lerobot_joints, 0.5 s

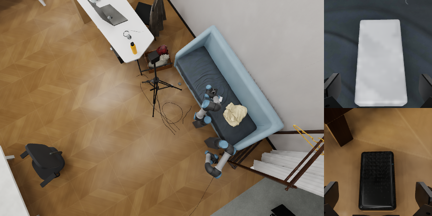R joints -335 7 115 -185 -63 -134, -73 -519 62, 56 -23 -79, -44 -90 -5, 85. L joints -142 -74 126 -141 -129 91, 374 479 599, 39 -50 -78, -79 -61 0, 85. Camera -713 368 3077, 9 15 -98, 86 -52 0
{"right_j1.pos": -334.6, "right_j2.pos": 7.3, "right_j3.pos": 115.2, "right_j4.pos": -185.5, "right_j5.pos": -63.4, "right_j6.pos": -133.6, "right_grip.pos": 100, "left_j1.pos": -141.6, "left_j2.pos": -74.2, "left_j3.pos": 125.5, "left_j4.pos": -141.0, "left_j5.pos": -129.2, "left_j6.pos": 90.9, "left_grip.pos": 100}

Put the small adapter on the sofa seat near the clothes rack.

{"right_j1.pos": -332.4, "right_j2.pos": 9.7, "right_j3.pos": 112.8, "right_j4.pos": -186.6, "right_j5.pos": -62.4, "right_j6.pos": -131.3, "right_grip.pos": 100, "left_j1.pos": -141.6, "left_j2.pos": -74.2, "left_j3.pos": 125.5, "left_j4.pos": -141.0, "left_j5.pos": -129.2, "left_j6.pos": 90.9, "left_grip.pos": 100}
